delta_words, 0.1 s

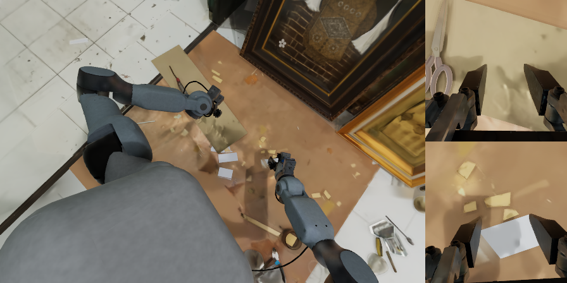R 319 1123 241, 8 81 58, 99 1 -16, 52. L 19 1066 471, 23 93 29, 78 0 -62, 38. Camera 1199, 0 96 28, 100 0 0

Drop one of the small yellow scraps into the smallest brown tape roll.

R down 28 away 42 tipaway 4 ccw 2 tipright 1 close 1 L right 0 tipaway 0 open 1
